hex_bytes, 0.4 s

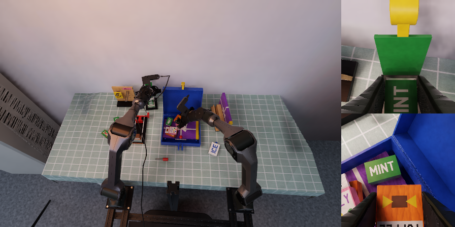R 27 971 532, -50 80 33, 55 0 83, 44. L -149 929 696, -6 79 61, 99 -1 11, 32. Camera 1053, -2 86 50, 100 2 0

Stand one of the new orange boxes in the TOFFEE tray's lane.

8588077898008008009A4800800800800800800B9A
